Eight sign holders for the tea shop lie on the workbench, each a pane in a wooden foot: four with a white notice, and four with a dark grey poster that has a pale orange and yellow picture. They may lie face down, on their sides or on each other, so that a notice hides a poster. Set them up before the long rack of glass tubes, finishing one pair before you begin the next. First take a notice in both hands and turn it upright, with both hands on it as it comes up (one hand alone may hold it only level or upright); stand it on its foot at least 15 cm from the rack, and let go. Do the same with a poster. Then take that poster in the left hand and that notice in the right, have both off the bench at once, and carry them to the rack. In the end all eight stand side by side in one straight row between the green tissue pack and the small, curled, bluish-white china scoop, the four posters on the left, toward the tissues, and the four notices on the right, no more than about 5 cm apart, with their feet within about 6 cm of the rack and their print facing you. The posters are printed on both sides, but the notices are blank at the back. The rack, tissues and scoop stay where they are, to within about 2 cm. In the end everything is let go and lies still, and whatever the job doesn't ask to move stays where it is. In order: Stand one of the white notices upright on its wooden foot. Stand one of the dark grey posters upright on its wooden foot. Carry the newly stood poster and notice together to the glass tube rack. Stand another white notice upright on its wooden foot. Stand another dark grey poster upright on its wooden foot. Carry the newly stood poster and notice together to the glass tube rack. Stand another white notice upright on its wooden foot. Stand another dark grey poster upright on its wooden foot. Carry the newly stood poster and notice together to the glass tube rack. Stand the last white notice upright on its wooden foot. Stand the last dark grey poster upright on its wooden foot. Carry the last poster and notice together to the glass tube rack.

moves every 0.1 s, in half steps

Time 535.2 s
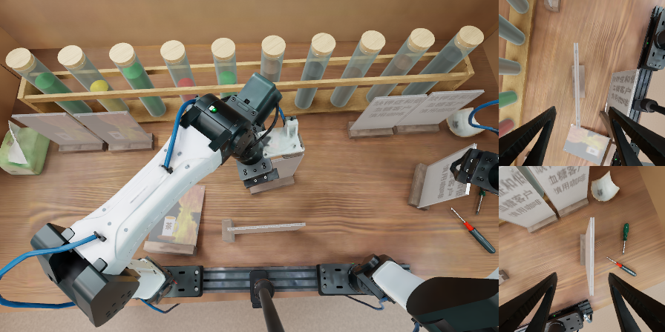C572 R620643290513593535593501463072 L510644295535593505522497403072

L506486508507496503500
L506486508507496503500
L503490505504496502500
L499496503
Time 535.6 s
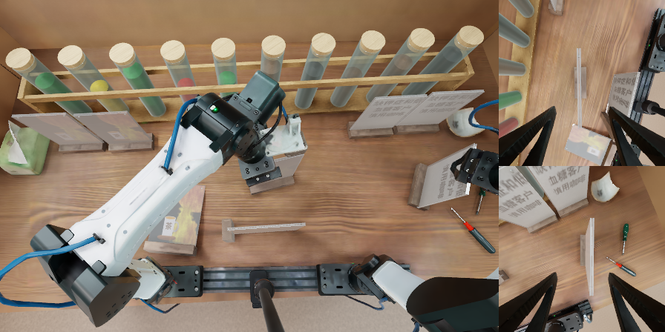C572 R620643290513593535593501463072 L511642296535593508524499403072

hold
hold
hold
hold
R501504502 L503504501
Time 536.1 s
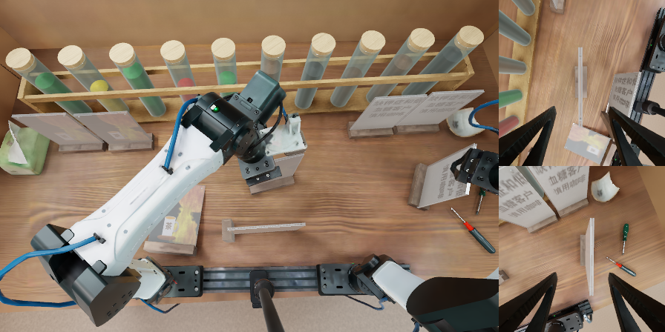C572 R620643290514593535593501463072 L511642297534594508525500403072

R504506502 L506506501502500499500
R513522505 L513520505503500498500
R521536510501500502500 L520534511505498497500
R523560513 L520558508
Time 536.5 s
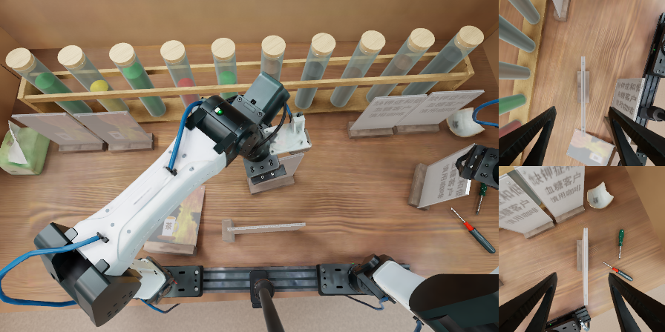C572 R625643293517591538592498462072 L514643299537592512524503403072

R515582511496498508500 L518574505
R503586508495498511500 L514572503495498503500
R495578506495498511500 L509564499495498503500
R488558501494498509500 L505546497
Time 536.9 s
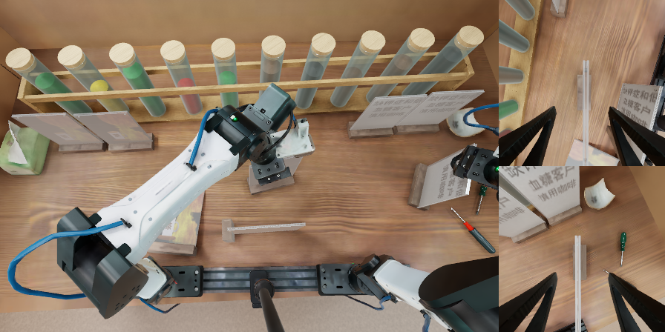C572 R628653296518591538592498462072 L518652300537592512525502403072

R486548500495498511500 L501536494
R483538497496498508500 L499528496
R485534496496500508500 L497524495
R483532492496500508500 L497522495
